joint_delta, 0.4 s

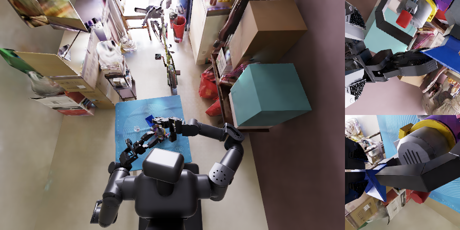R joints -60 -40 78 -115 68 -18 34, 431 102 300, 40 70 -59, -46 71 53, 4. L joints 38 23 10 -125 149 45 19, 294 85 357, 59 -80 3, 38 31 87, 50. Camera 74 -34 1341, 35 0 -94, -2 -100 -1

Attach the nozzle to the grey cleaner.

R498500502505502496492514 L500500500500500500500501
